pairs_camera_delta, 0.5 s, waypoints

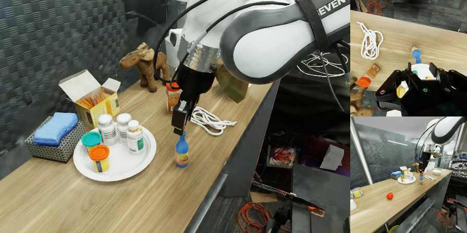R 18 16 610, -16 73 67, -36 58 -73, 48. Camera 531, 0 -78 -62

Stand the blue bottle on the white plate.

position x=-1 y=+28 z=+23 rotation rx=+0.0 ry=+0.1 rz=-0.1 grip=-1
